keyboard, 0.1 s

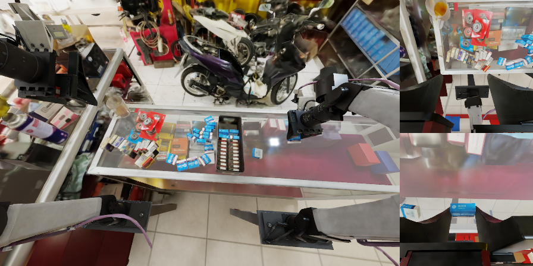R 382 486 245, 3 98 22, 100 -3 0, 44. L -334 250 242, 5 88 47, 100 -1 -8, 87. Camera 550, -2 88 48, 100 2 0

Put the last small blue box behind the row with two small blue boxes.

R> a11 r1 w2 i6 x20
